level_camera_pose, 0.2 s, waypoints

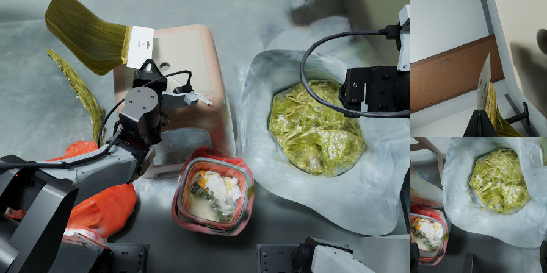R 265 411 214, 1 89 45, 100 -1 0, 98. L -131 565 368, -6 16 98, -28 94 -17, 1. Camera 1130, -1 95 33, 100 1 0
R566603303501589545600499500098 L467641342494516598472594483001

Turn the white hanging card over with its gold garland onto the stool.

L467647340493521598470593478000
